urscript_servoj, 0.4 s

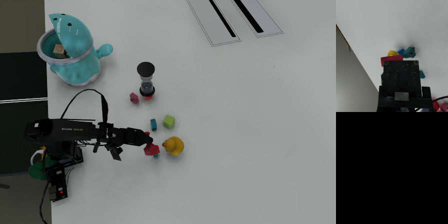R joints 14 -8 24 21 -113, 176 -46 97, 78 -20 -60, -44 51 -74, 19. Camera 148 -200 523, 21 43 -88, 94 -34 6
servoj([0.2479, -0.1415, 0.4171, 0.3604, -1.9675])
rq_move(190)

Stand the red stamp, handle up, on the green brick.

servoj([0.1611, -0.1448, 0.4508, 0.2668, -2.2981])
rq_move(255)
